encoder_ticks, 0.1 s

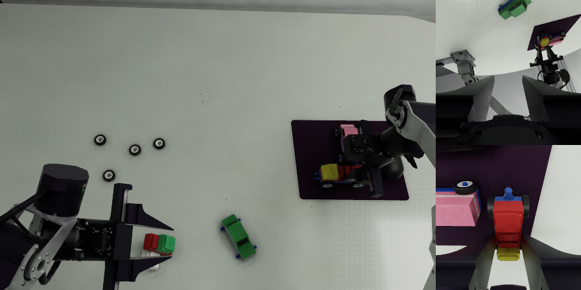R joints -4 123 90 -59 -21 -97, 399 -252 57, -1 36 -93, -100 -6 -1, 31. L joints -19 57 54 -53 44 64, 177 102 244, 15 -78 -60, 97 0 24, 39. Camera 23 16 885, 46 2 -89, 5 -100 1
2004,3450,3078,1380,1810,945,31,1828,2698,2657,1448,2543,2775,39

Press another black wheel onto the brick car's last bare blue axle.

2004,3456,3072,1387,1812,944,17,1828,2698,2657,1448,2543,2775,39
